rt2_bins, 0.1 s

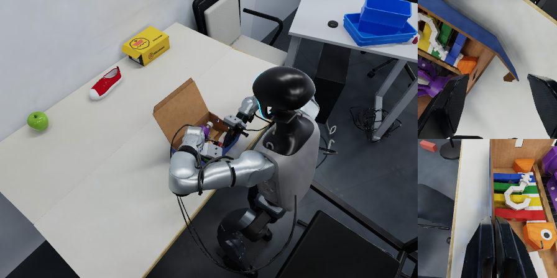R 198 -13 64, -2 84 -55, 100 -1 -4, 3. L 215 138 91, -1 0 -100, -55 84 0, 59. Camera -145 516 958, 37 -46 -81, -78 -63 0

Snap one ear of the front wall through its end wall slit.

0 128 128 128 128 128 128 255 128 128 125 128 128 130 62
